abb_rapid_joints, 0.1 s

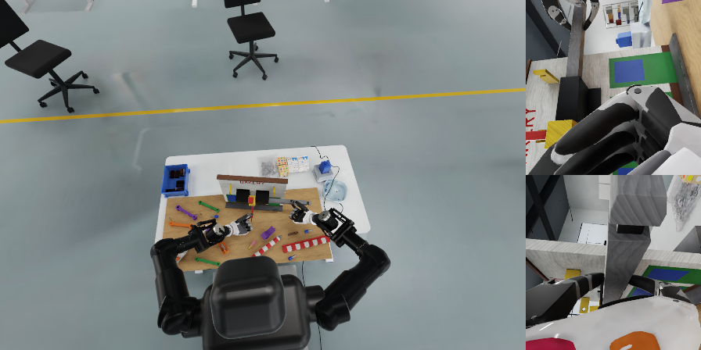R joints 52 -47 14 82 63 -26 -19, 475 -176 192, 79 61 -1, 5 -8 -100, 19, tips -24 124 188, -26 165 195, -32 130 140, -50 131 137, -69 135 136. L joints -56 16 5 -71 -61 13 5, 436 18 122, 65 -75 7, 14 3 -99, 5, tips 24 133 186, 25 162 191, 33 132 138, 50 134 137, 68 137 134. Camera 8 -25 1314, 49 -1 -87, -2 -100 0
T_ROB_R: MoveAbsJ [52.2,-46.7,14.3,82.5,63.3,-26.2,-18.9], vmax, fine, tool0;
T_ROB_R: g_MoveTo 18.9;
T_ROB_R: Set_thumb [-24.3,123.8,187.8];
T_ROB_R: Set_index [-26.0,165.5,194.6];
T_ROB_R: Set_middle [-32.5,129.8,140.0];
T_ROB_R: Set_ring [-50.0,130.8,137.4];
T_ROB_R: Set_little [-69.3,135.4,136.0];
T_ROB_L: MoveAbsJ [-56.0,15.7,5.0,-71.4,-60.7,13.1,5.1], vmax, fine, tool0;
T_ROB_L: g_MoveTo 5.5;
T_ROB_L: Set_thumb [23.8,132.7,186.5];
T_ROB_L: Set_index [25.0,162.3,191.4];
T_ROB_L: Set_middle [32.8,132.1,138.5];
T_ROB_L: Set_ring [49.8,134.0,136.9];
T_ROB_L: Set_little [68.3,136.7,134.5];

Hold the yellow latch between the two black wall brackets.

T_ROB_R: g_MoveTo 0.0;
T_ROB_R: Set_thumb [-24.3,123.3,187.9];
T_ROB_R: Set_index [-25.9,165.1,194.5];
T_ROB_L: MoveAbsJ [-56.2,15.8,4.9,-71.4,-61.2,13.6,5.7], vmax, fine, tool0;
T_ROB_L: g_MoveTo 0.0;
T_ROB_L: Set_thumb [23.9,132.4,186.6];
